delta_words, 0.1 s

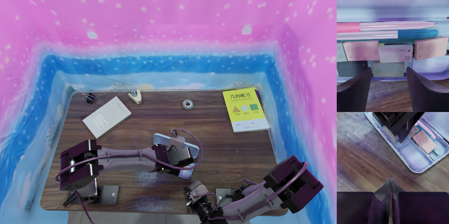R 62 842 111, -56 33 77, 81 2 58, 0. L -2 863 213, 14 92 37, 94 -1 -34, 52. Camera 891, -1 87 49, 100 1 0

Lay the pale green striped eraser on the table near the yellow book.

L left 2 down 1 tipaway 0 close 1
